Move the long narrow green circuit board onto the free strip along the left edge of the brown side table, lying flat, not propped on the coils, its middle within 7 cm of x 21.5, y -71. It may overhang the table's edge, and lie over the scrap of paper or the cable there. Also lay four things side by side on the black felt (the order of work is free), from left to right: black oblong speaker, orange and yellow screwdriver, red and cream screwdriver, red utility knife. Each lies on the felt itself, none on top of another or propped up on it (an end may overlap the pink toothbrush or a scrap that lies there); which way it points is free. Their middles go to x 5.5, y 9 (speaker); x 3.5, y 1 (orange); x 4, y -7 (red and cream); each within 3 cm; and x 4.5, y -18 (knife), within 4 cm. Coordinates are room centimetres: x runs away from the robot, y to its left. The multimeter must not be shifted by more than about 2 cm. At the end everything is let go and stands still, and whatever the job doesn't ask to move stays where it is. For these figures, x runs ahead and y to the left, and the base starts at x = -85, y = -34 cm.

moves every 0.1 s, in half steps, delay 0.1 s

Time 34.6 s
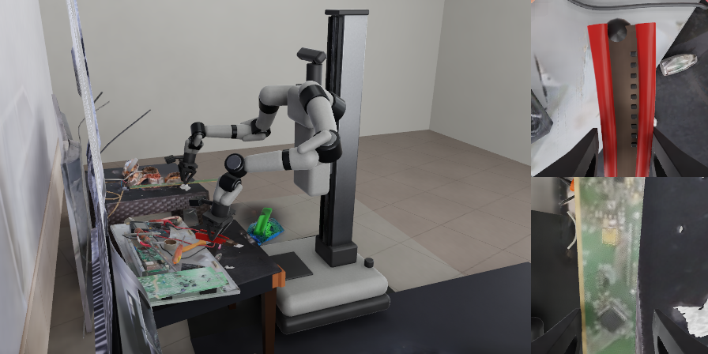C520 R403694767475596490460500592042e493632778 L458678598478597514548499587031e546600597

R473564513
R487550501
R493536497
R495516502
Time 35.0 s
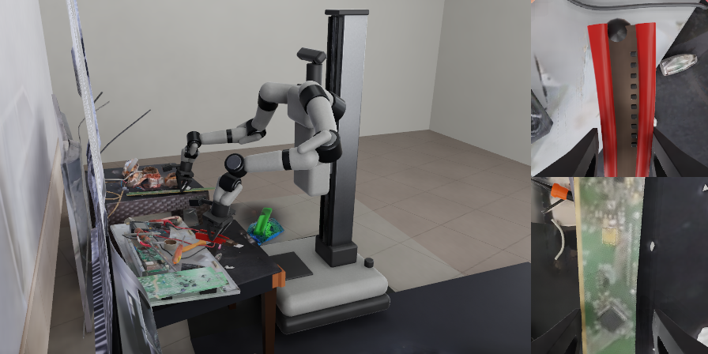C520 R399706771475596490464501593042e488631774 L458678598478597514548499587031e546600597

R496504500
R497500501
R497500501
R497502503
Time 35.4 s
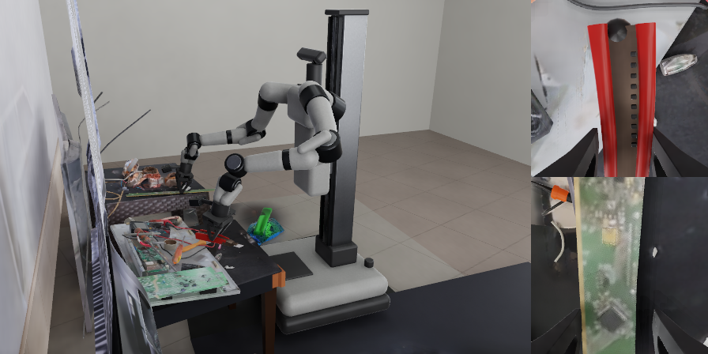C520 R398707771475596490464501593042e488631773 L458678598478597514548499587031e546600597

hold
hold
hold
hold
